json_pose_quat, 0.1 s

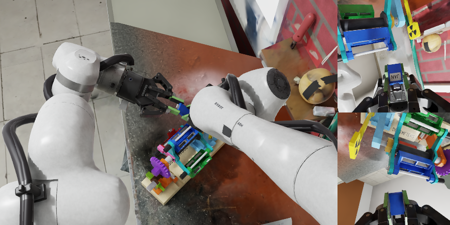R 529 -131 275, 40 40 -82, -82 55 -13, 27. L 547 -102 292, -49 -81 -32, 82 -55 13, 27. Camera 2 62 1208, 50 -13 -86, -25 -97 0
{"right": {"position": [0.529, -0.131, 0.275], "rotation": [0.287, -0.465, 0.833, 0.082], "gripper": 0.027}, "left": {"position": [0.547, -0.102, 0.292], "rotation": [0.319, 0.733, 0.350, -0.489], "gripper": 0.027}}

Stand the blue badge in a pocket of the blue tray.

{"right": {"gripper": 0.004}, "left": {"rotation": [0.318, 0.733, 0.350, -0.489], "gripper": 0.000}}
